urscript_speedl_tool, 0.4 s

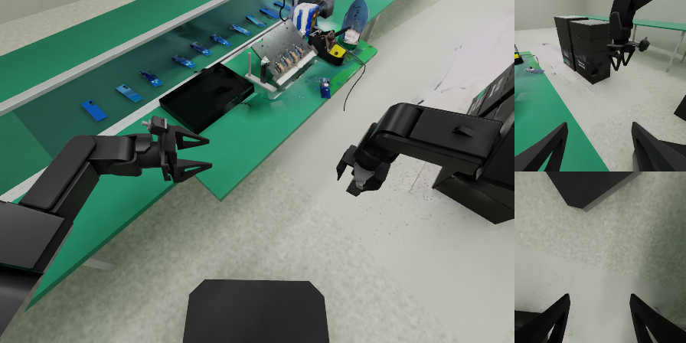R 266 542 277, -7 99 -11, -84 0 55, 61. L -107 435 293, 96 20 19, 19 0 -98, 64. Base. Camera 630, 2 87 49, 100 -3 0

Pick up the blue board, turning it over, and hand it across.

speedl(in_tool([0.000, 0.000, 0.000, 0.00, 0.00, 0.00]), a=5) # right
rq_move(99) # right
speedl(in_tool([0.000, 0.000, 0.000, 0.00, 0.00, 0.00]), a=5) # left
rq_move(88) # left
set_base([0.034, -0.037, 0.047])
